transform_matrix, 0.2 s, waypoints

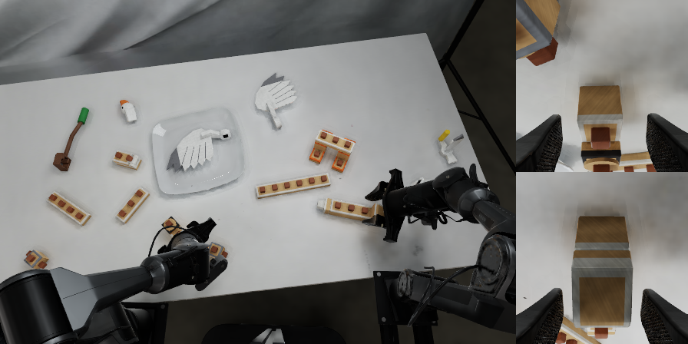R 192 -261 51, 15 45 -88, -94 33 1, 55. L 177 191 43, 40 31 -86, -59 81 1, 57. Camera -20 -13 840, 40 1 -92, -11 -99 -6
right matrix: -0.298 -0.943 0.152 0.192 -0.826 0.334 0.454 -0.261 -0.478 0.010 -0.878 0.051; gripper: 0.055
left matrix: -0.700 -0.589 0.404 0.177 -0.501 0.808 0.310 0.191 -0.509 0.015 -0.861 0.043; gripper: 0.057

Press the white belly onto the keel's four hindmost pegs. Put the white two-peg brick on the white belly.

right matrix: -0.295 -0.942 0.159 0.195 -0.827 0.335 0.452 -0.257 -0.479 0.002 -0.878 0.042; gripper: 0.056
left matrix: -0.695 -0.595 0.404 0.182 -0.520 0.803 0.290 0.190 -0.497 -0.008 -0.868 0.033; gripper: 0.056
